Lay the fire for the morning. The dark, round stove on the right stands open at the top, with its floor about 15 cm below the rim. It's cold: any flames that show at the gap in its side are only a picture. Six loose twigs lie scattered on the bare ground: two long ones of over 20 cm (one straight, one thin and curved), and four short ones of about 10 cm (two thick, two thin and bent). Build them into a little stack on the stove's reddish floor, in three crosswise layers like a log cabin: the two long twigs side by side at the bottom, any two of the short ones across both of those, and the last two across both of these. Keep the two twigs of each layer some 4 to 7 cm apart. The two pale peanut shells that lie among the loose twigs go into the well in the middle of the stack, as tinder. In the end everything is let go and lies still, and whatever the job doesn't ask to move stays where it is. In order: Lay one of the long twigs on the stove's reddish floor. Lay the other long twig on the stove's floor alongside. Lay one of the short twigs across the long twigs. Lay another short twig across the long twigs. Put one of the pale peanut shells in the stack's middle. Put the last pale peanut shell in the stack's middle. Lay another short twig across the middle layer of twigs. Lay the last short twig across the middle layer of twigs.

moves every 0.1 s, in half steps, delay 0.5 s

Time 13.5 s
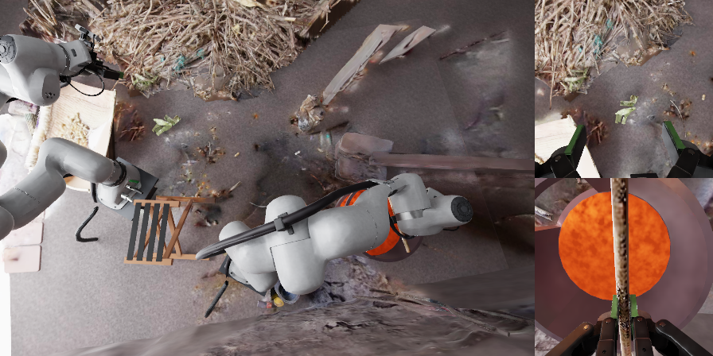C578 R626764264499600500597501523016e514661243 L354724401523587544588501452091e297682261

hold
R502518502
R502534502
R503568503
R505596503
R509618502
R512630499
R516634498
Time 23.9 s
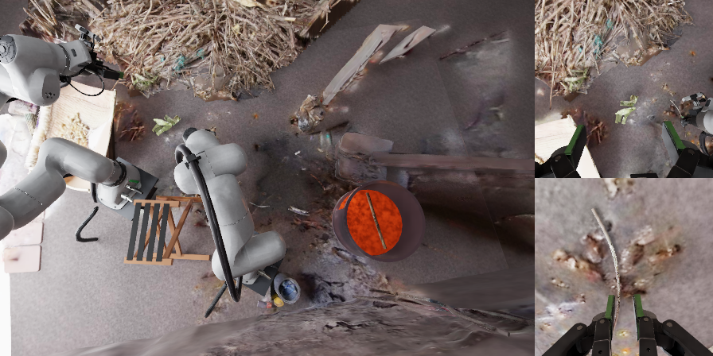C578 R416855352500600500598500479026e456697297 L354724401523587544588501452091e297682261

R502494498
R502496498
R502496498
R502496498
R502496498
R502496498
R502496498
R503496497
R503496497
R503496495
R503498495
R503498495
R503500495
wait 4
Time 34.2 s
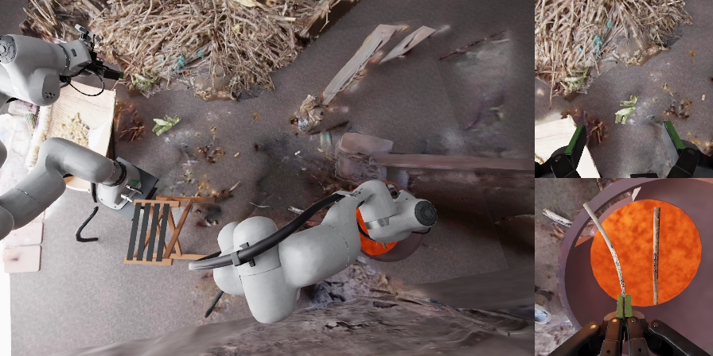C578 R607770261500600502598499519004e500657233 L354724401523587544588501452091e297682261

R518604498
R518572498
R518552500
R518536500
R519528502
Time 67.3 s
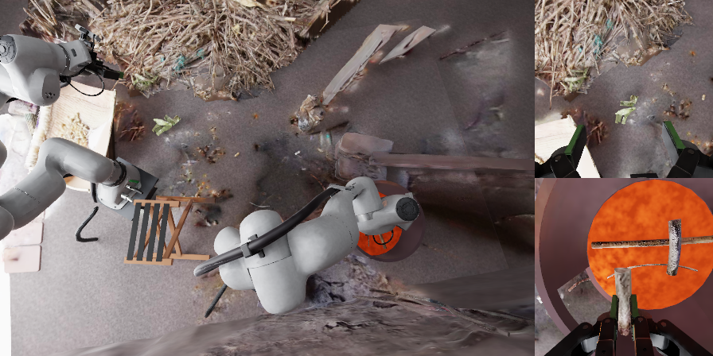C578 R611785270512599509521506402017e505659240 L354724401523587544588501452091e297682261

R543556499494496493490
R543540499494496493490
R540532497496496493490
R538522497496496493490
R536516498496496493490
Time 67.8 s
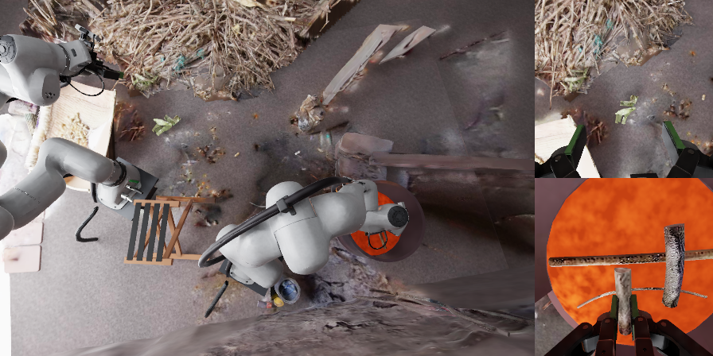C578 R614804267512599506521503402017e517665254 L354724401523587544588501452091e297682261

R536512496494496493490
R536510496494496493490
R534510496494496493490
R534510496494496493490
R528510498495496495490
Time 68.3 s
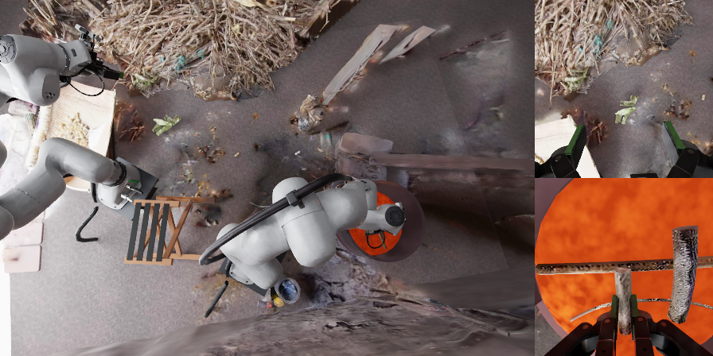C578 R615809267512599506521503402017e521668257 L354724401523587544588501452091e297682261

R520508498
R512506499
R506502499
hold
R498496500
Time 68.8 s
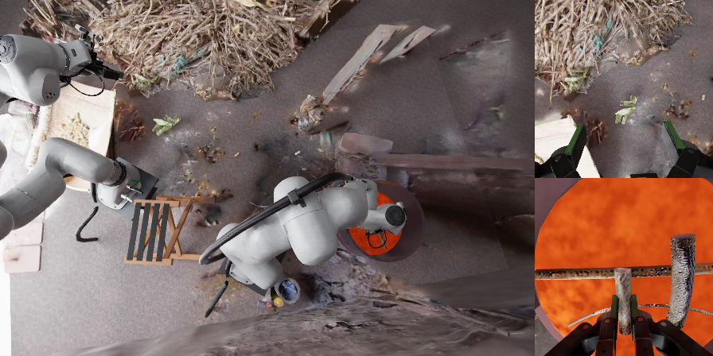C578 R617809267514599504523501403017e522669258 L354724401523587544588501452091e297682261

R496496501
R496496501
R495496503
R495496503
R496496501
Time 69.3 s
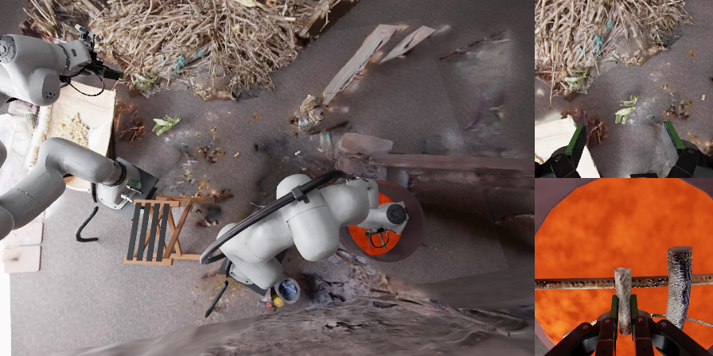C578 R620811266515599503524499403017e523671259 L354724401523587544588501452091e297682261

R496496501
R496496501
R496496501
R496496501
R496496501
R496498499
R494500499
R493500497
R494502499
R496500499
hold
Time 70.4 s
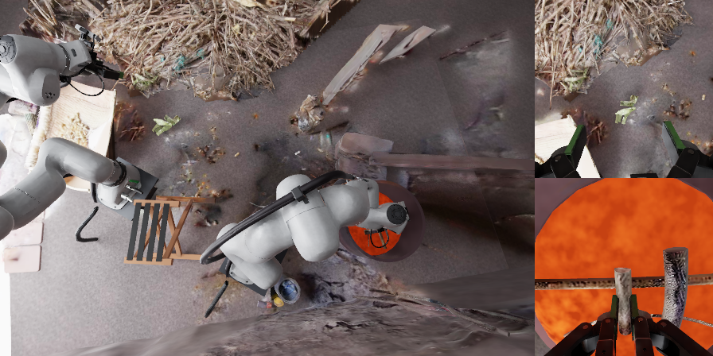C578 R620810267515599503523500403017e523671259 L354724401523587544588501452091e297682261

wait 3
R500500500500500500518
R500500500500500500518
R500500500500500500517
R500498500500500500509
R500478500
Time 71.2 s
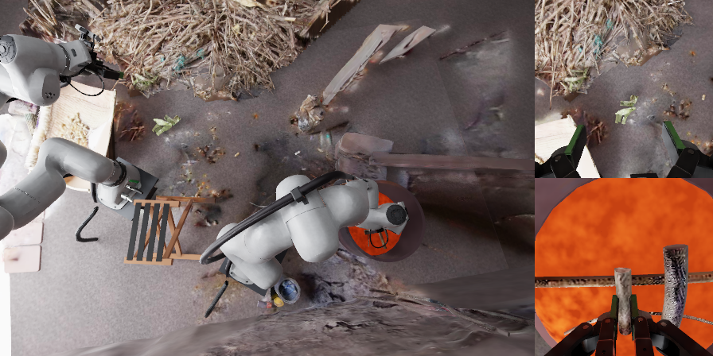C578 R619810267514599504523500403017e523670259 L354724401523587544588501452091e297682261

R500458500
R496414501
R491376504
R470342521
R451324538
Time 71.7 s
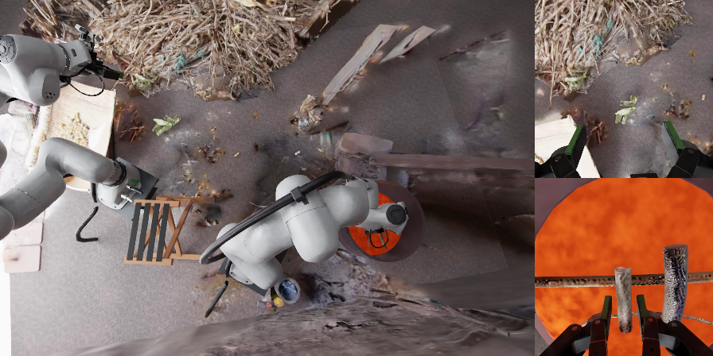C578 R619810267515599504523500403035e521669257 L354724401523587544588501452091e297682261

R421328557504504501510
R401340570504504501510
R373374582504504501507
R356402590502502502500
R341446595500498502500
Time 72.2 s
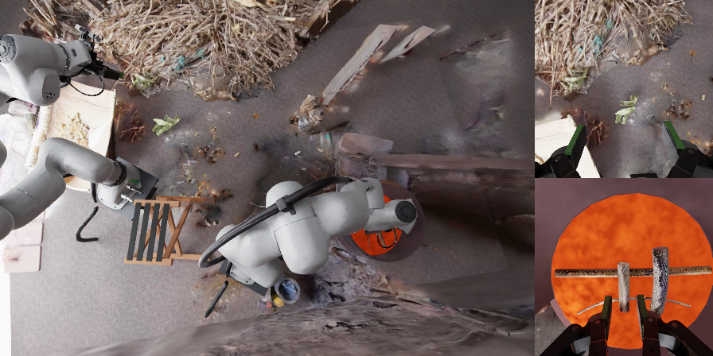C578 R618785270515599502525498403036e510662246 L354724401523587544588501452091e297682261

R333478597498494502500
R332514593497492503500
R335536589495490503500
R340556581495488505500
R346564580495488503500
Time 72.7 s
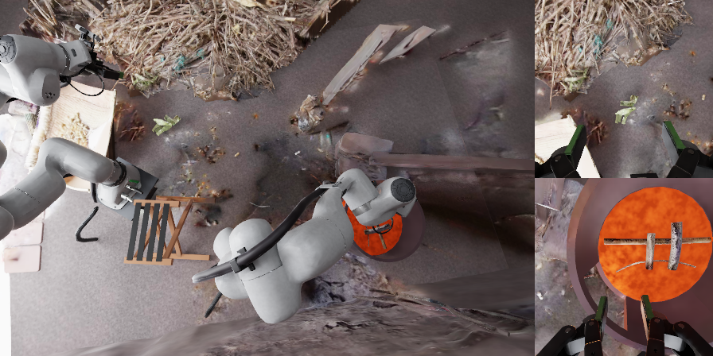C578 R598764285514599504526500404045e495655227 L354724401523587544588501452091e297682261

R352572581495486503500
R353578583497486503500
R353582583497486503500
R355590584497486505500
R357596584497486505500
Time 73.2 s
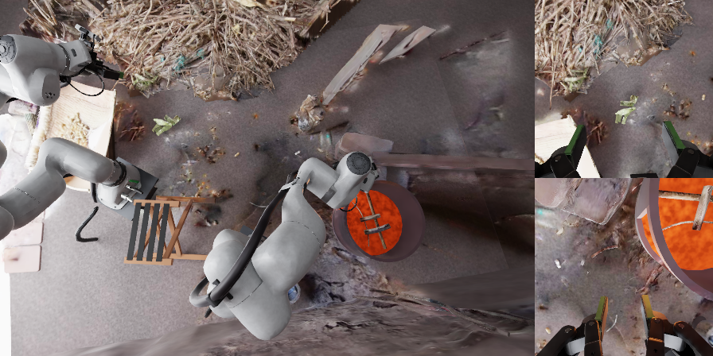C578 R566770302510599503536499407045e488655220 L354724401523587544588501452091e297682261

R359600585497486507500
R359606585495486505500
R359608585495486505500
R359612585495488505500
R360616587495488505500
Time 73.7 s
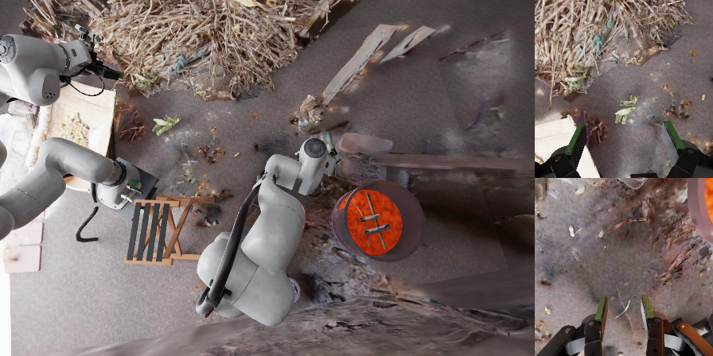C578 R537783317508600503548499412045e487655227 L354724401523587544588501452091e297682261

R363618591495490505500
R364620596495490505500
R364626598495492503500
R364632598497494503500
R364638598497496503500
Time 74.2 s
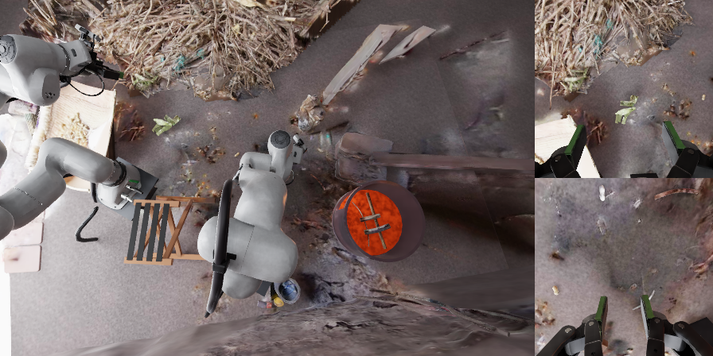C578 R508800329504600502559500420045e487656245 L354724401523587544588501452091e297682261

R364642596497496503500
R368648596
R372654595
R393650582498504500500
R415646568
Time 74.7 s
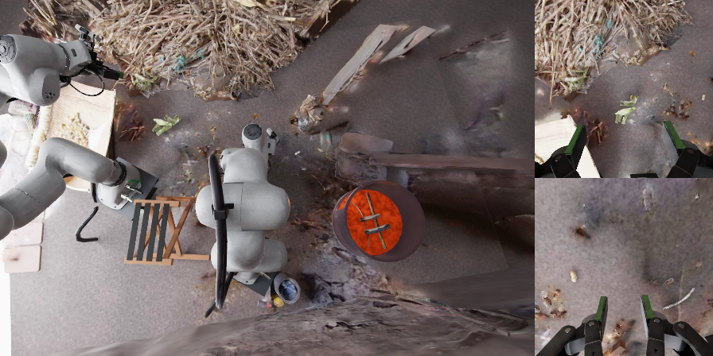C578 R482817343501600502567500426045e482665269 L354724401523587544588501452091e297682261

R448624551
R473604537
R489574525
R496550519
R497534515
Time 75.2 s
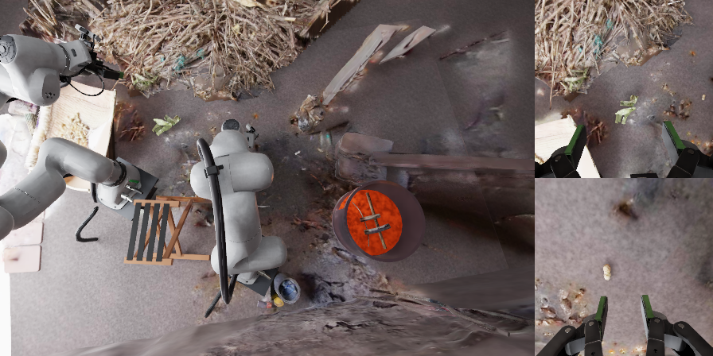C578 R458840356499600500569501428045e474681290 L354724401523587544588501452091e297682261

R498526511
R498524509
R499526506
R499524504
R499520504
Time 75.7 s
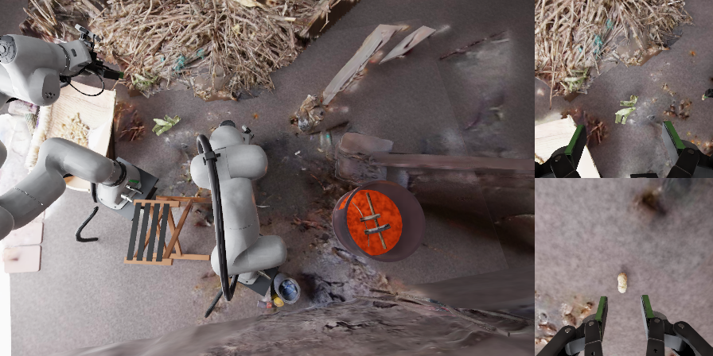C578 R456848359499600500569501428045e471690297 L354724401523587544588501452091e297682261

R498512502
R498504502
hold
R502496500
R502494500
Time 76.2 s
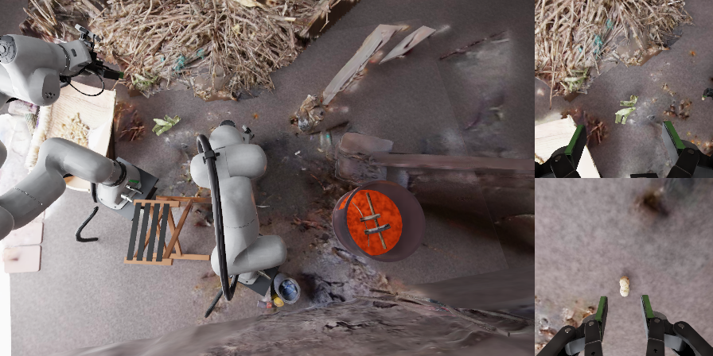C578 R456851360500600500568500426045e470692298 L354724401523587544588501452091e297682261

R502496498
R502496498
R502496498
R500496498
R500496498
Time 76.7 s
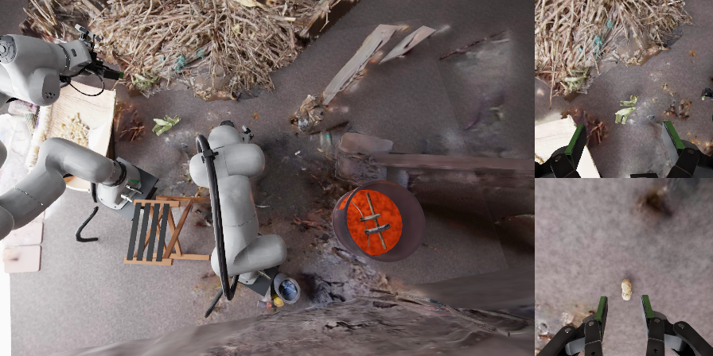C578 R456852360500600500567500426045e469693299 L354724401523587544588501452091e297682261

R502496498
R502496498
R502496498
R502496498
R502496498
R501496496
R501498496
R501498496
R501498496
R501498496
R501514494
R500530492
R499542496
R498554500
R497556505
R496554509
R495542515
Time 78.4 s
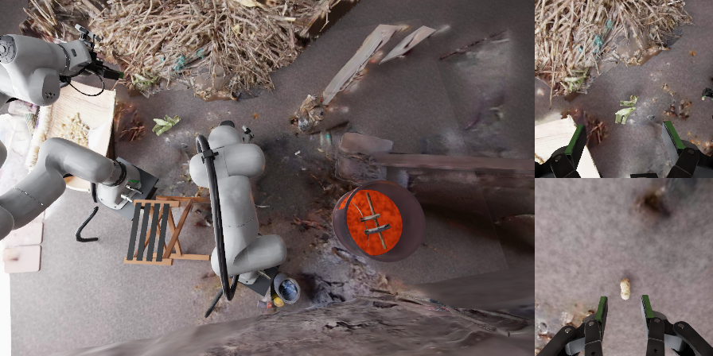C578 R456852359500600500567500426045e469693299 L354724401523587544588501452091e297682261

R494532520
R494524520
R494522520
R495520515
R496516509
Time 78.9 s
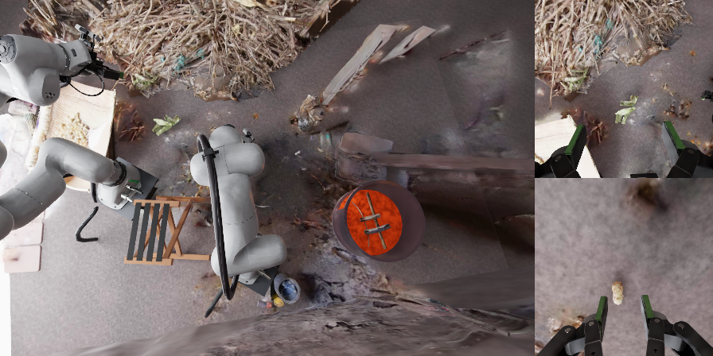C578 R456857357500600499567499426045e469696300 L354724401523587544588501452091e297682261

R497510505
hold
hold
R500494498
R500494498
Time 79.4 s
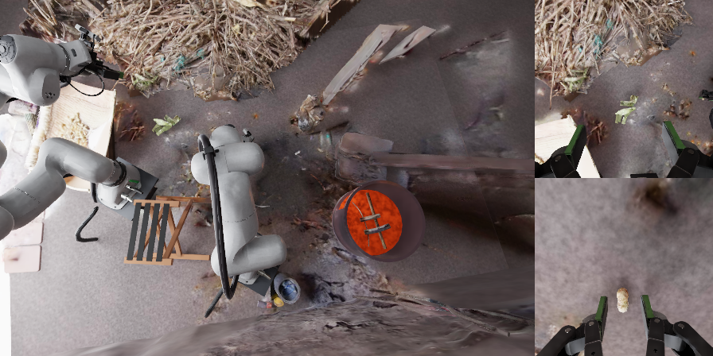C578 R456860359500600500567500426045e468699302 L354724401523587544588501452091e297682261

R499494496
R499494496
R499494496
R499494496
R499494496
R502494498
R502496498
R502496498
R501496496
R503498495
R503498493
R503498495
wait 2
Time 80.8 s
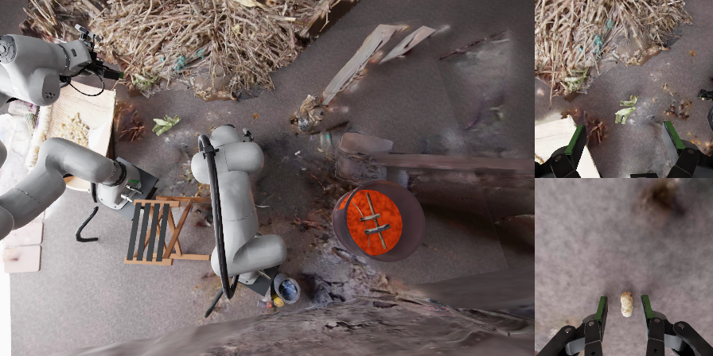C578 R456861360500600501567500426045e468700302 L354724401523587544588501452091e297682261

hold
hold
R500502500500498500460
R500502500500498500460
R500502500500500500460
R500502500500500500469
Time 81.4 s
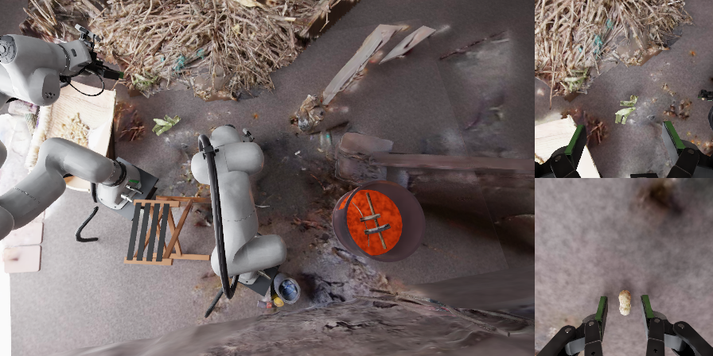C578 R456860359500600500567500426045e468700302 L354724401523587544588501452091e297682261

R500502500500500500479
R500502500500500500487
R500502500500500500487
R500500502500500500487
hold
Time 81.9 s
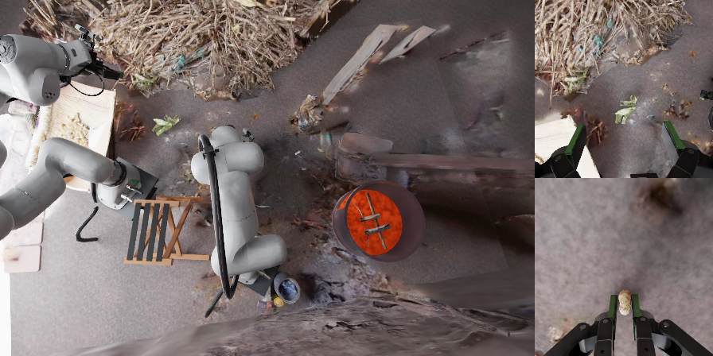C578 R456860359500600500568500427013e468699302 L354724401523587544588501452091e297682261

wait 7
R502480502
R502460500
R528424489
R554394475
R594374454496494499490
R624364439496490499490
R641366425496482499490
R645370418498476500490
R643376414498470500490
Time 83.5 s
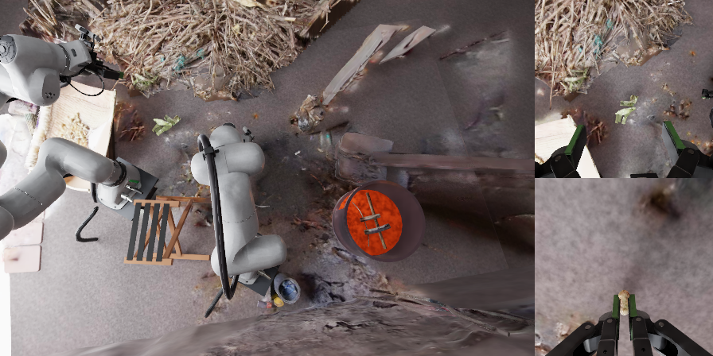C578 R459852360500600501568501427013e472692297 L354724401523587544588501452091e297682261

R638380413498464500490
R637384416498458500490
R633384419500454500490
R633384419500448500490
R631384419500446500490
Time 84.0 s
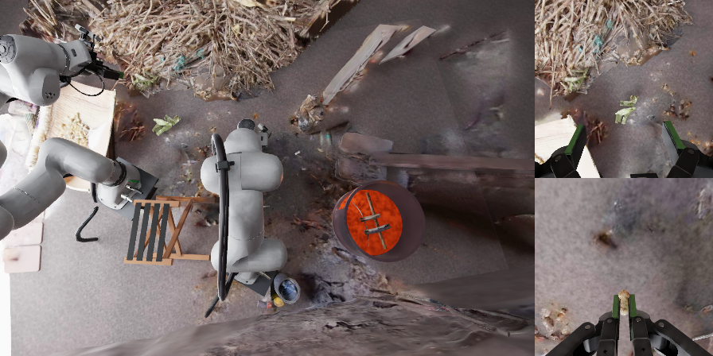C578 R484832352500600500575500433013e484676285 L354724401523587544588501452091e297682261

R627384418502446500490
R625386420502444500490
R623386419502446500490
R625386418502446502490
R625388418502448502490
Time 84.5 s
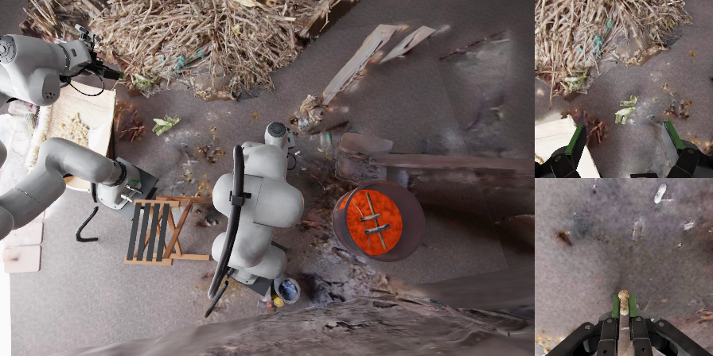C578 R513813339500600499591500458013e493663264 L354724401523587544588501452091e297682261

R625388418502450502490
R625390418502454502490
R629390419502458500490
R633394417502462498490
R638400413500468498490
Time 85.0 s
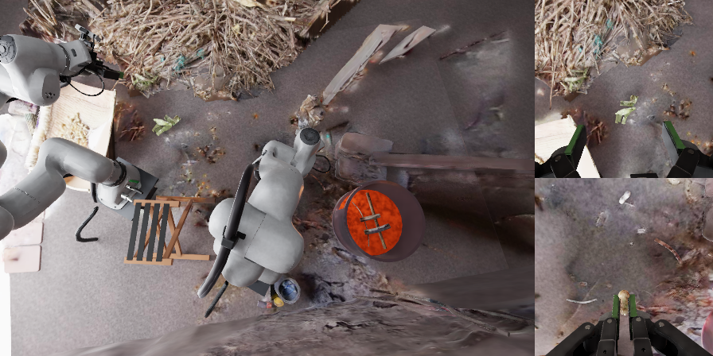C578 R540793323500600499600500492013e491656245 L354724401523587544588501452091e297682261

R641410409500476498490
R646420403500484498490
R649444397498490498490
R652466392497494497490
R651504388495496497490
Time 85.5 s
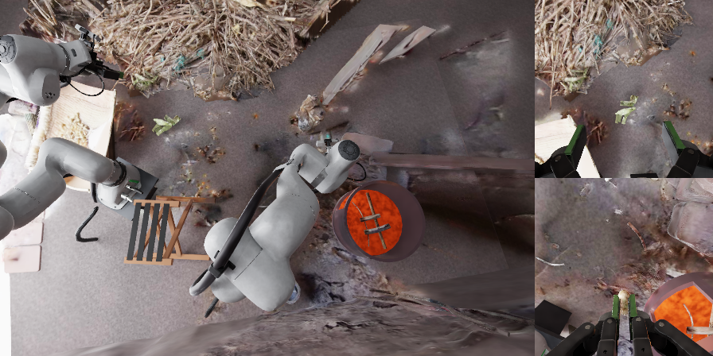C578 R564774306499600501598501517013e489654232 L354724401523587544588501452091e297682261

R651538388494498499490
R642576392494498499490
R640602403
R628630414
R620646422
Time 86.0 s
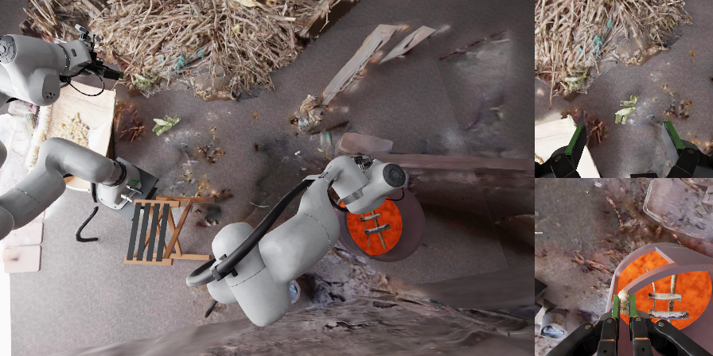C578 R589764284499600503597500523013e492655229 L354724401523587544588501452091e297682261

R598650443495498497490
R580648463495498497490
R558626485495498497490
R545604500495498495490
R537576508
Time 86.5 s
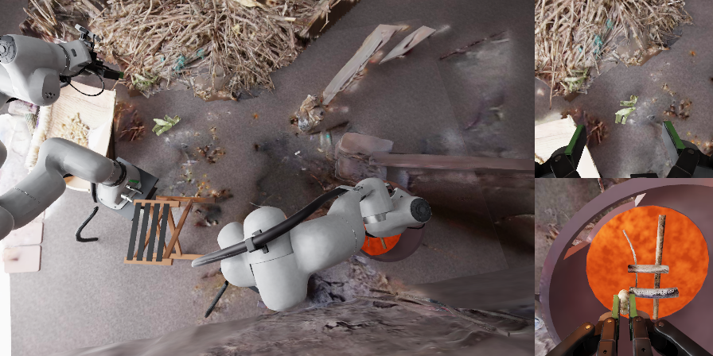C578 R608781263498600503597501524013e506658238 L354724401523587544588501452091e297682261

R533558509
R530540507
R530532506
R530520504
R528514506
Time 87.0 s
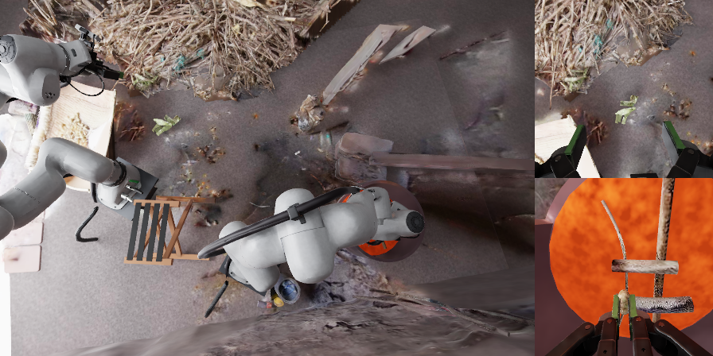C578 R614804258497600500597503524013e521666249 L354724401523587544588501452091e297682261

R528508506
R526506506
R526506506
R526506504
R521506503
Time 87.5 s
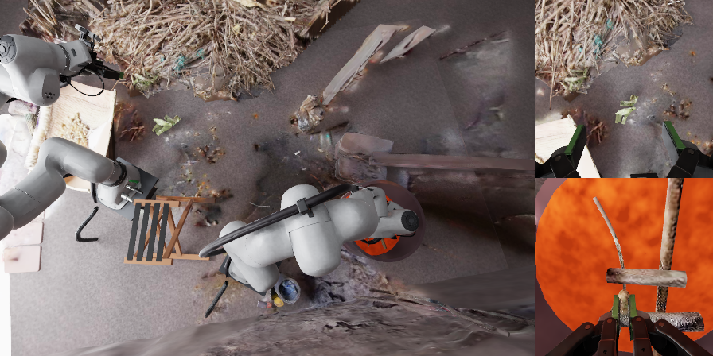C578 R614809258498600499597502524013e525669251 L354724401523587544588501452091e297682261

R515506503
R508504500
R504502501
hold
hold
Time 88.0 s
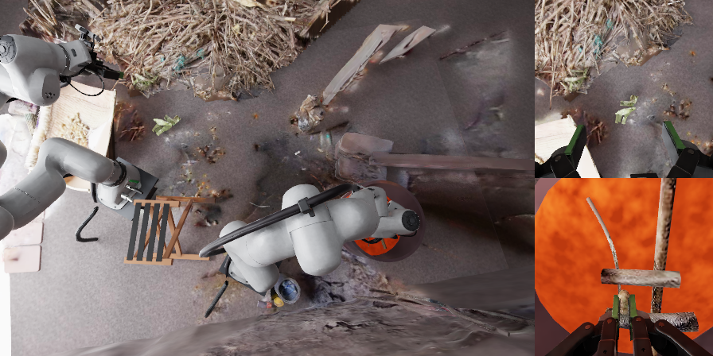C578 R617809258499600500597501524013e526670252 L354724401523587544588501452091e297682261

hold
R496498501
R496498501
R496498499
R496498499
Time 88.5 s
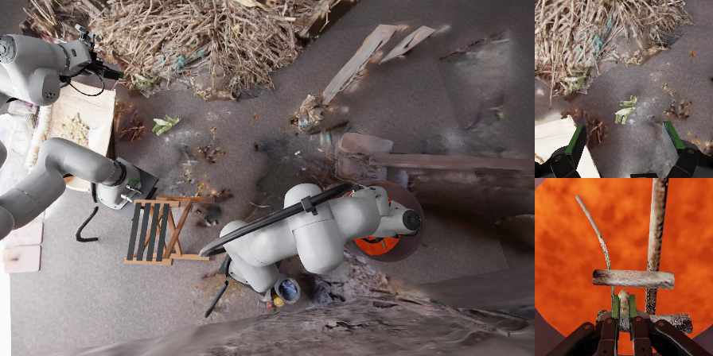C578 R618810259500600499597500524013e527671252 L354724401523587544588501452091e297682261

R496498499
R496498499
R496498499
R496498499
R496498499
R496498501
R496498501
R496498501
R496498501502500502514
R496496501502500502511
R498496500502500502511
R498496500500500500509
R496476501
R496458501
R493416504
R489378505
R468348524
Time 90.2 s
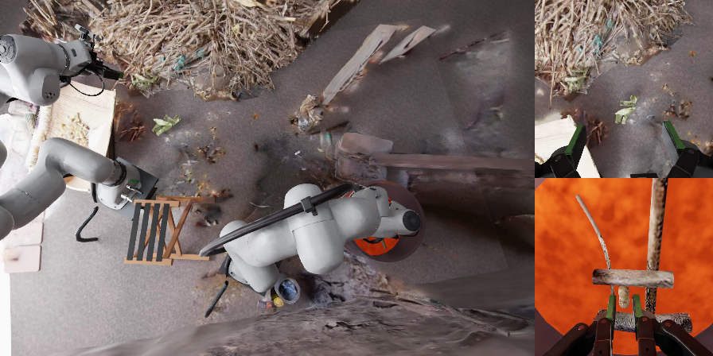C578 R618810258500600500597500524025e526670252 L354724401523587544588501452091e297682261

R451332544
R426338570498504500521
R406352585498506500521
R390380595496510501517
R379400601496514501508
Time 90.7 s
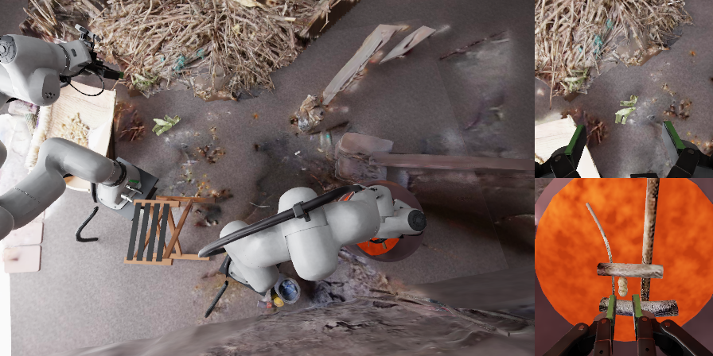C578 R617793261500600501596500526024e517664246 L354724401523587544588501452091e297682261

R373436609494528501500
R370464614494540499500
R372504615494554499500
R374532615494564499500
R386564612494572499500
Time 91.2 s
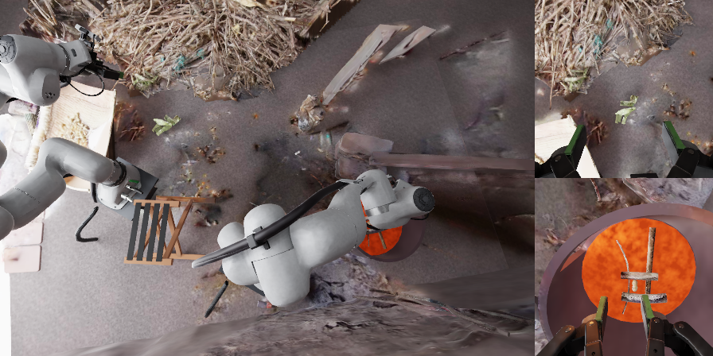C578 R600766280499600503597500523045e500656236 L354724401523587544588501452091e297682261

R398584611495576497500
R411606613495578497500
R421620614498580498500
R432636618498578498500
R441646618498576500500
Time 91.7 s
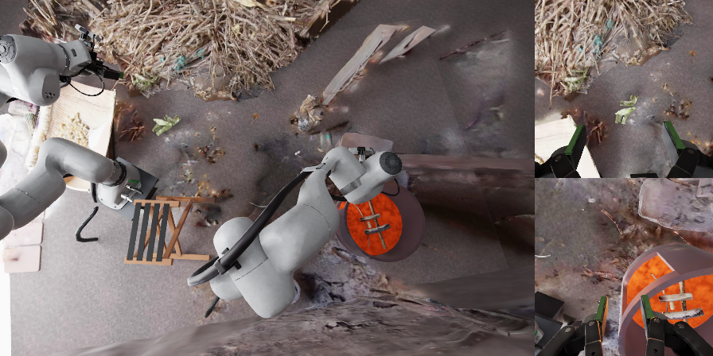C578 R577766302498600501600502494045e491655233 L354724401523587544588501452091e297682261

R449656618498572500500
R453660619496568501500
R462664621496560501500
R469668626496554501500
R476674629498546500500
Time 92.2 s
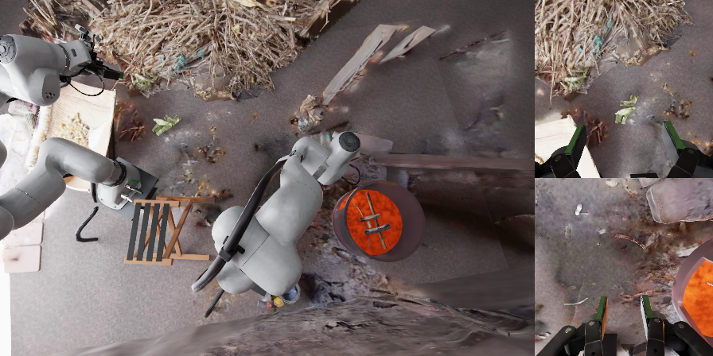C578 R559785322500600501587501450045e494657244 L354724401523587544588501452091e297682261

R478680628498540498500
R480686621496532499500
R481690617496524499500
R490678599498518498500
R496664583498512498500
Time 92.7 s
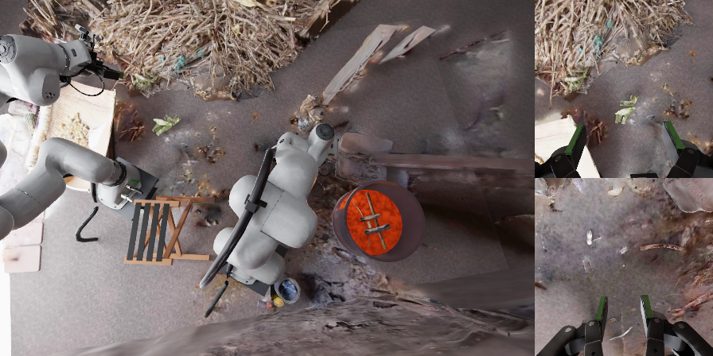C578 R547813342500600501563501422045e504669269 L354724401523587544588501452091e297682261

R505632556498508498500
R509604541498506498500
R511568528499506496500
R509544521499506496500
R505530515499506496500
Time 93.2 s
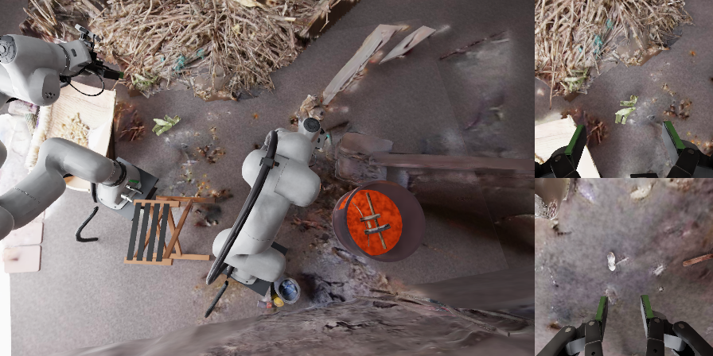C578 R542839357499600501554501416045e509684288 L354724401523587544588501452091e297682261

R503526512
R502526510
R502526508
R503524505
R505520505
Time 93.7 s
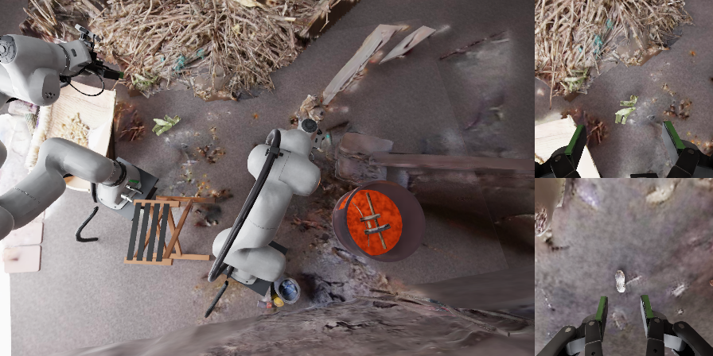C578 R542848361499600501553501416045e511695295 L354724401523587544588501452091e297682261

R505512503
R504504501
hold
R502494498
R500494498
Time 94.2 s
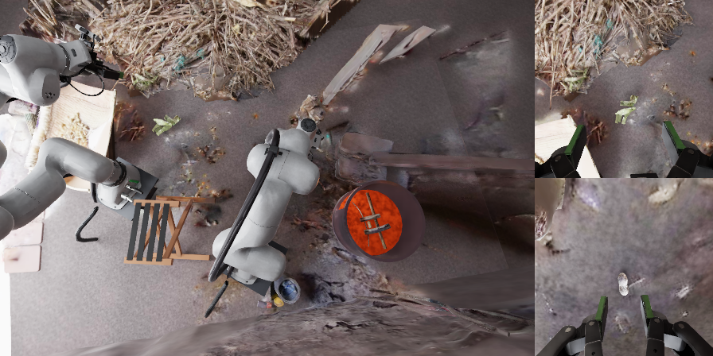C578 R542851362500600500552500414045e510697297 L354724401523587544588501452091e297682261

R499496496
R497496497
R497496497
R497496497
R497496497
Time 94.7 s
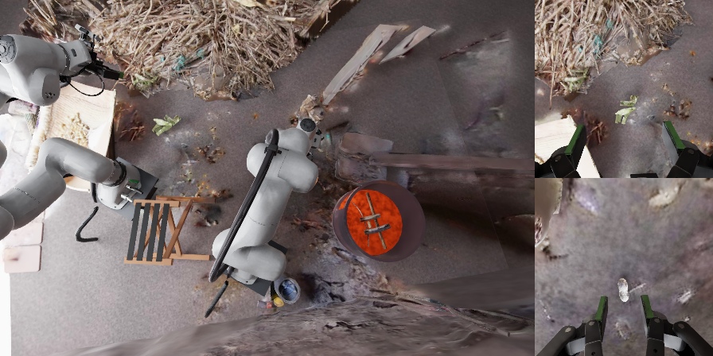C578 R543852362501600500551500414045e510698298 L354724401523587544588501452091e297682261

R497496497
R497496497
R497496497
R497496497
R497496497
R497496497
R497496497
R497498497
hold
R496514499498490502500
R494530501498482502500
R497542503500480502500
R503554503500482500500
R507556505500488500500
R510554510502492500500
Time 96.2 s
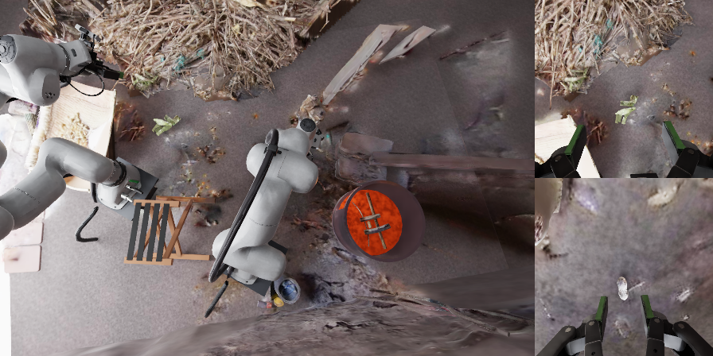C578 R543852362501600500552500414045e510698298 L354724401523587544588501452091e297682261

R514544515502494500500
R515534519
R515526519
R515522519
R514520517
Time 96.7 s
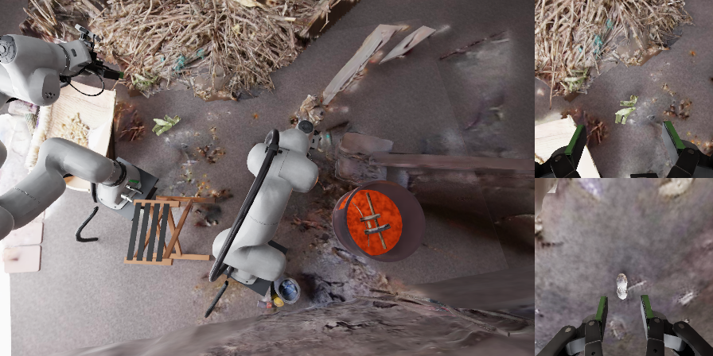C578 R540857360500600498559499419045e511700299 L354724401523587544588501452091e297682261

R512520516
R509516510
R503510505
R499504504
R498498500
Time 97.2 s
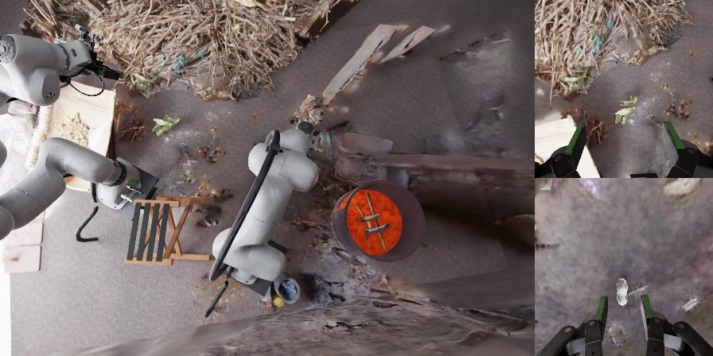C578 R541858361500600499560499420045e511702299 L354724401523587544588501452091e297682261

R498494500
R500494498
R499494496
R499494496
R499494496
